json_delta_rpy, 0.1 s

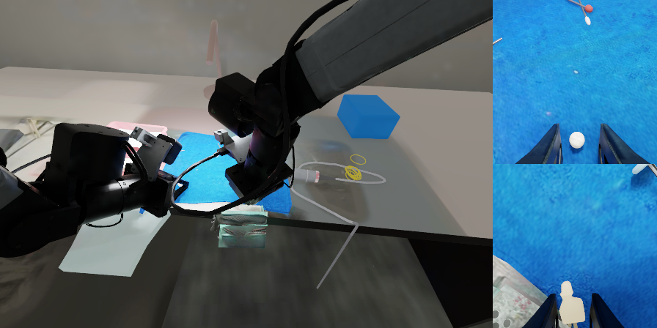R 264 -26 17, 19 14 -97, 59 -81 0, 23. L 304 125 17, 71 -42 -56, -51 -86 0, 27. Camera 0 -3 339, 75 -3 -67, -3 -100 2

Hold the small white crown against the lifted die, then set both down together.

{"right": {"position": {"x": 1.0, "y": 0.0, "z": 0.8}, "rotation": {"roll": 0.3, "pitch": -0.5, "yaw": 0.0}, "grip": 0.09}, "left": {"position": {"x": -0.1, "y": 0.2, "z": 0.5}, "rotation": {"roll": 0.4, "pitch": 0.1, "yaw": 0.1}, "grip": 0.03}}
